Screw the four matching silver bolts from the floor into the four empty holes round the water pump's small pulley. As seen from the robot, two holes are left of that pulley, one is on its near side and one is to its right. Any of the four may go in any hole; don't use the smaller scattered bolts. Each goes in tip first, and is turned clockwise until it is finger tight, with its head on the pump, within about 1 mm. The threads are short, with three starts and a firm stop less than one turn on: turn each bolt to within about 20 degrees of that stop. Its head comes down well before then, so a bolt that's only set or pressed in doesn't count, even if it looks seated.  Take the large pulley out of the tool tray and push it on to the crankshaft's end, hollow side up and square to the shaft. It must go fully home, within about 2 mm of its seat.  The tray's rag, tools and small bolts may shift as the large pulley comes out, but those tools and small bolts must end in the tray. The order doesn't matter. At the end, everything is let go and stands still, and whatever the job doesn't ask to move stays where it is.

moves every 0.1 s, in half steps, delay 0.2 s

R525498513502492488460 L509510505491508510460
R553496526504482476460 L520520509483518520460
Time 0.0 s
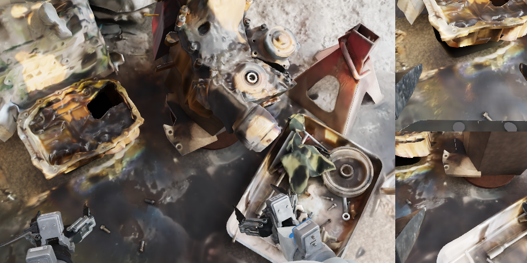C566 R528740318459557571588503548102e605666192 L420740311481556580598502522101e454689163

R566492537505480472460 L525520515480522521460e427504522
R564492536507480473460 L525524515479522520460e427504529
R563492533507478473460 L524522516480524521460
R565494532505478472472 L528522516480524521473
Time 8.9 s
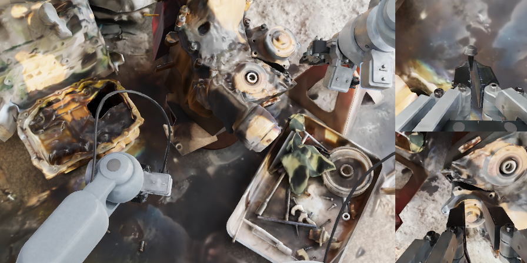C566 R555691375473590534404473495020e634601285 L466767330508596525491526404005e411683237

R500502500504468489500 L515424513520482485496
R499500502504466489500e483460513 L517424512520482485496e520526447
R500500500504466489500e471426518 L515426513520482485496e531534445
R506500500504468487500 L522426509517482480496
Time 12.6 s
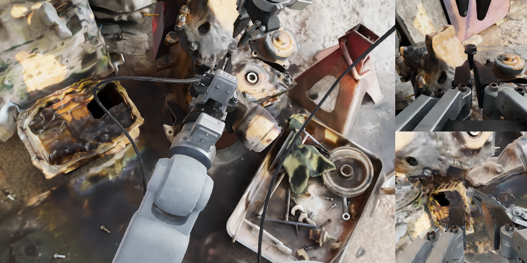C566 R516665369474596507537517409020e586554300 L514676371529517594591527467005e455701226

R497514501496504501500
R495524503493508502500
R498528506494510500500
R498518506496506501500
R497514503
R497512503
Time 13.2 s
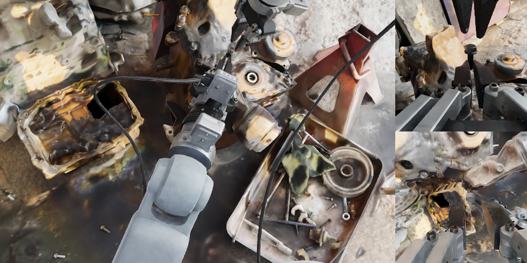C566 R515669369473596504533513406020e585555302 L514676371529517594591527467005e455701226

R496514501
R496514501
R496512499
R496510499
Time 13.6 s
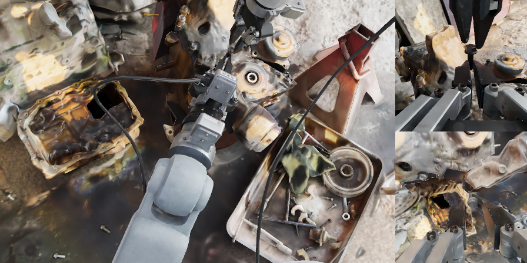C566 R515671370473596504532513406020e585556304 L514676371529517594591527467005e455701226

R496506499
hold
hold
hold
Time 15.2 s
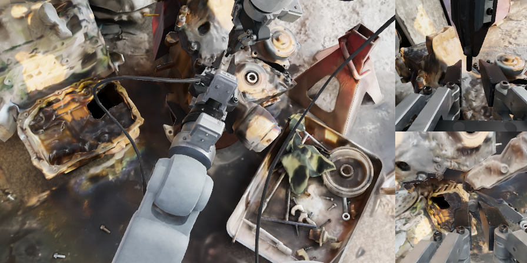C566 R514673370473596504532513406013e584557305 L514675371529517594591527467019e454701226

R515510520504492499490 L494498481
R529518541508484496490 L487494462
R538524551509482497490 L471508459497504514500e428494489
R537522552509482497490 L461524464494508530500e394484509
R538524551509482497490 L451526471496508537500
R537524552509482497490 L462522468497510535500
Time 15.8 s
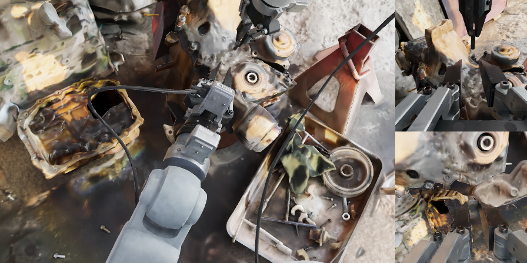C566 R520677377474596507543518412013e584560307 L510678365529522593588532465019e448701223

R537524552508482496490 L460528468493510534500e534514454
R537524552509482497490 L456532467490508530500e509506465
R535524552509482497490 L451530469494510532500
R536526550508484494490 L453530470494512532500
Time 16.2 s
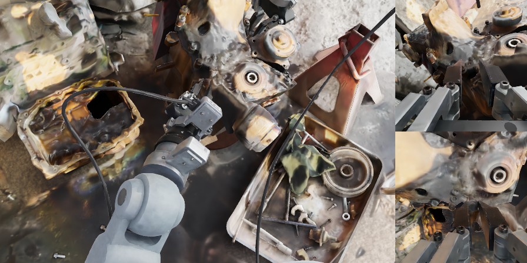C566 R527682387475596509557522421013e584564311 L501685358529534590573553457019e441700219

R534530551510484495490 L453528472495514534500
R530534550510482495490 L459526470495514534500
R516522528505490497490 L475514481498508520500e489498490
R508524521503490497490 L484512484497510516500e507504485
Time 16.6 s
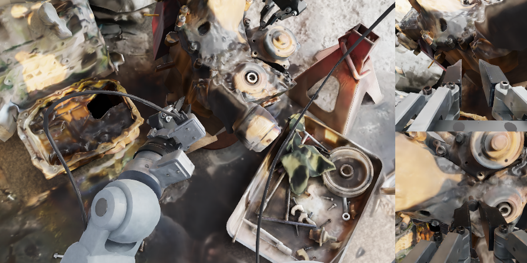C566 R535689399477596513569526432013e582570316 L490693352526546585551568447019e430697217

R501530522505486497490 L480522479494510517500
R500534519505488497490 L468522481496508520500
R499518510503494499490 L487508489499506510500e510506489
R496514507503496499490e506516506 L492506491499506508500e528512484
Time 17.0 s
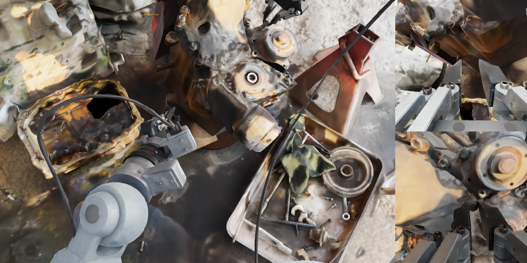C566 R536694402478596514574526438013e581574318 L487697348526552582540571442019e427696216

R494518506503494497490e506518506 L492514487496506507500
R491520503503494499490 L485512489497504509500
R492514504 L488508492499504508500e514506490
R494512504503496499490 L494506492499506508500e525510487
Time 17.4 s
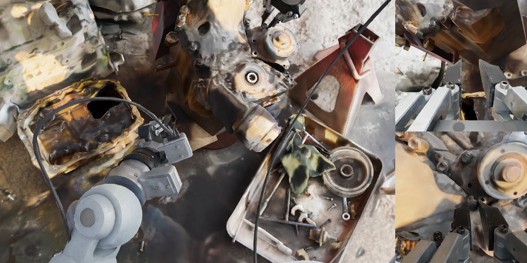C566 R536698403479597515577526441013e581577320 L484699346525555580533573440019e427696214

R492514504503494499490 L493510489496504505500
R491514501503494499490 L490510491498504506500
R493512502 L492508493498504506500
R496506501 L495502496e513504494
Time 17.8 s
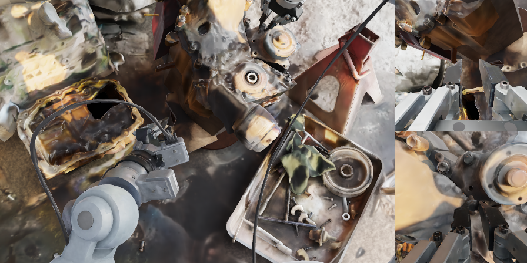C566 R535700404479596516579527444013e580579321 L483701345525557578526574438019e429697212

Le516506495
R497498503
R497498503
hold
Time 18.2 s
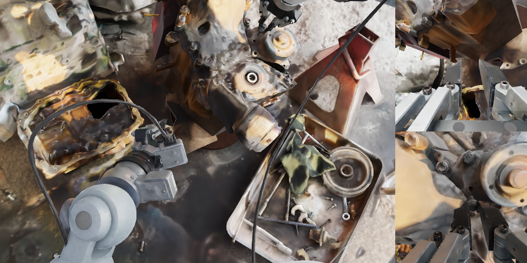C566 R535702404479596516579527445013e580579321 L482701344525558577524574437019e430697212

hold
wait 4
R497514501 L478512489497508514500
R495528503 L458524475494518525500
R495532503 L458534474492520529500
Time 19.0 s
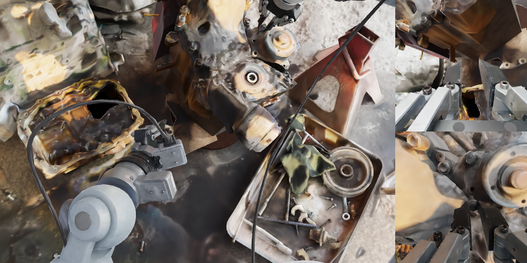C566 R535702404479596516579527445013e579580322 L482702343525559577522574436019e428697212

R496526505 L469540473492520529500
R497520508 L482550471492522529500
R497518508 L482554471491524528500
R496516505 L487556470491524528500
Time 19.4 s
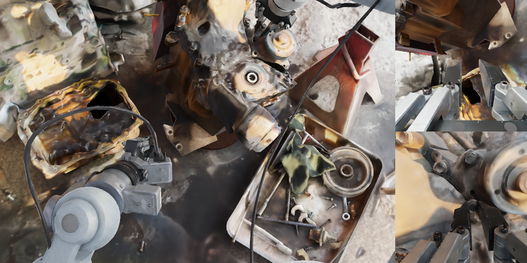C566 R533708405479596516579527445013e577583324 L474711337522569569494572430019e417691211

R496516505 L486556472491524527500
R498512506 L491558470489526526500
R499510502 L486558472489524526500
R499504502492536506490 L489558471490526524500
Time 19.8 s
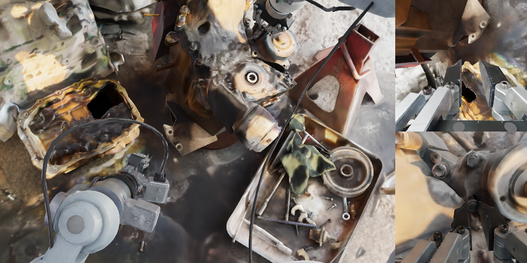C566 R533711406479596516579527445013e576585325 L472721331520577561470564429019e410688211

R500502500484574511490e502502501 L487560468488528523500
R500502500482584515490e504504499 L487560470488528523500
R500504500482584515490 L488558473489526522500
R499502502482586515490 L487558470489528522500
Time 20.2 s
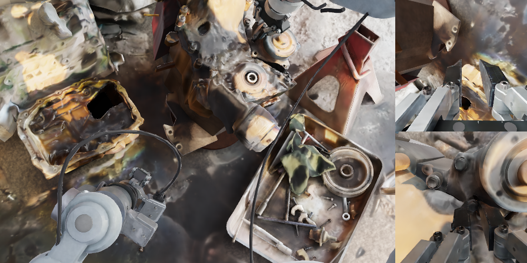C566 R533711406479597516553525419013e576586325 L470733324517584551446551433019e406684213

R500502500482586515490 L487558470489528522500e478478522
R500500500482584515490 L486560472487528521500e479480525
R500500500482584515490 L488558473487530519500
R500500500480584515490 L486558472488530517500
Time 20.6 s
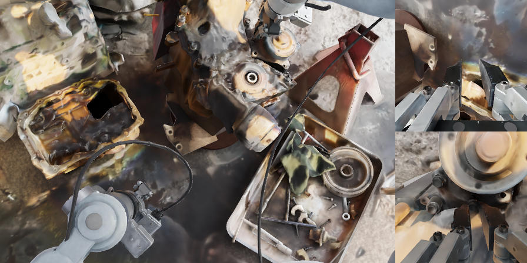C566 R532712406479596516490514402013e579588325 L468745318514590540426536443019e402681216

R500498500480584515490e504506499 L487560470488530517500
R500496500482586515490e500498500 L486560472486530516500
R502498501481584513490 L489558471485532514500
R502496501481582513490 L490556473487532513500
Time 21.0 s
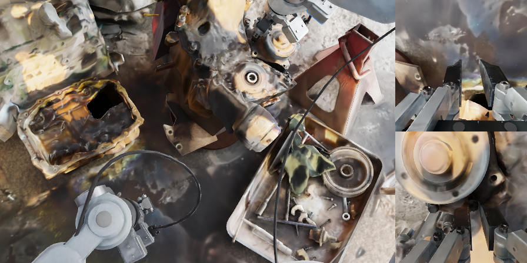C566 R532712406478596516425494434013e582592325 L465758310509596528410519462019e401679220

R502496501482584515490 L488558473487532513500
R502496501483584513490e485486501 L490558472485532512500e489478547
R502496501481586513490e480482502 L488558473485530512500e488472555
R503496503489552507490 L485552476486530510500
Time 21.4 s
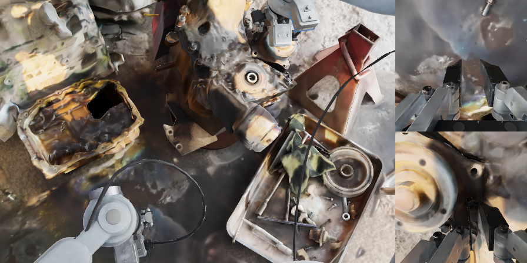C566 R532712406478596516403481484013e583592325 L464768305507598518402510481019e400678225

R503496503497516501490 L488546479487526508500
R501496503 L490536484490520505500e496478543
R501496503 L494520492495510503500e488470542
R501496503 L489516496496508505500
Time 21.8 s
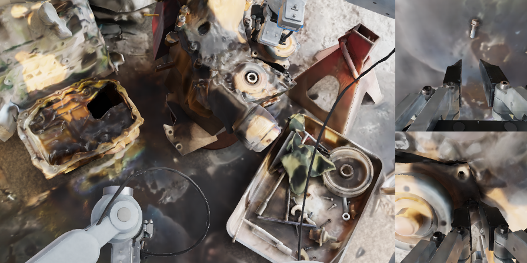C566 R532712406479596516404477514013e581591325 L462778299503600507400503501019e400675233

R501496503 L494518494497510503500
R503496503 L496520492495510503500e497478535
R501496503 L494516492495508503500e494470542
R501496503 L490512499497508503500
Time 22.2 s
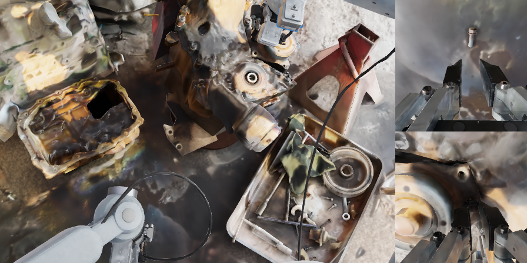C566 R532712406479596516404477514013e581591325 L462782297502600503400502508019e399671239

R501498503 L493514496497508503500
L495514496497508503500e501476536
L497510497497506501500e499468542
L491504503
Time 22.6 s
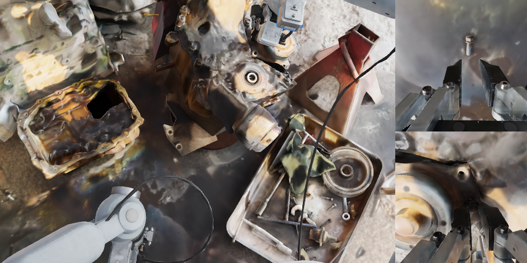C566 R532712406479596516404477515013e581591325 L461784296501600501401501513019e398668244

L495502503
hold
hold
hold
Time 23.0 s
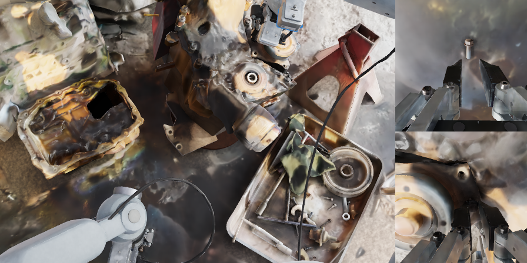C566 R532712406479596516404477515013e581591325 L460785296500600500401500516019e398664248

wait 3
R502498501500500500514 L500526500
R502498501500500500505 L501552503
L497556495e521504526
R499512489 L494546492e517494531
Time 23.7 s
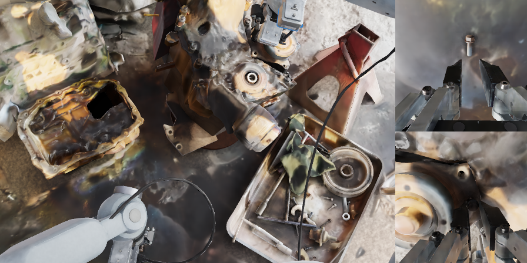C566 R532711407479596517404477515017e581591325 L461788297500600501401500516019e400665250

R503498486 L489526501
R506478489 L493514502
R504480495 L497506501
R502482494 L501502498500500500480e503482522
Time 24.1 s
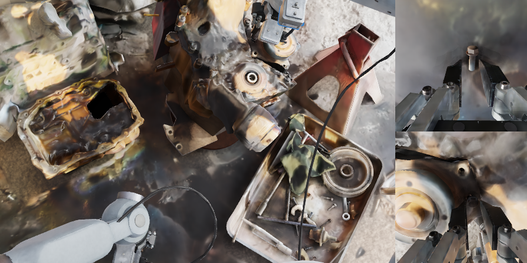C566 R533710406479596516404477515017e582590325 L461796296500600500401500515019e403665254

R503482491 L499502497500500500480e502478526
R504478495 L497502497499502502490
R502484494 L498500499500500500495
R504488493 L498500499500500500495
